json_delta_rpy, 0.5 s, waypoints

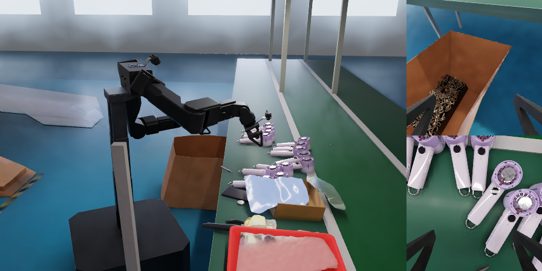R 568 -475 151, 44 -17 -88, -36 -93 0, 99. L 611 268 -39, 84 8 -53, 2 -99 -12, 99. Base. Camera -306 -1920 784, 36 87 -34, 93 -38 0

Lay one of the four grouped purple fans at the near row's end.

{"right": {"position": {"x": -0.1, "y": -0.1, "z": -0.3}}, "left": {"position": {"x": 0.1, "y": 0.0, "z": 0.2}}, "base": {"forward": 24.7, "left": 0.1, "turn_left": 1.6}}
